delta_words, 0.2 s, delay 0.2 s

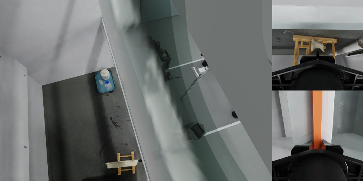R -122 760 630, -93 -20 -30, 19 -98 6, 18. L 34 1258 -38, -76 59 -26, 32 0 -95, 0. Camera 1325, 0 92 39, 100 0 0

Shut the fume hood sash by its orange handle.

R tipaway 0 close 5 L right 50 up 18 away 11 ccw 1 open 41
